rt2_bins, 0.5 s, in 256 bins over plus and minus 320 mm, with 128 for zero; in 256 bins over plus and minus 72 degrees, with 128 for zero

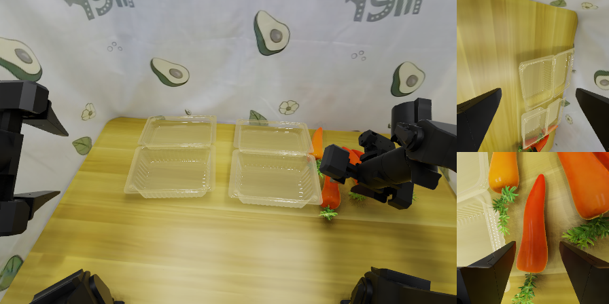R 252 -256 59, 35 18 -92, -31 -90 -30, 50. L 181 268 237, 51 -12 -85, 85 -5 52, 86. Camera -48 6 530, 64 0 -76, 0 -100 0

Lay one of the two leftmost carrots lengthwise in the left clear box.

0 130 129 123 128 128 128 107 128 128 128 128 128 128 0
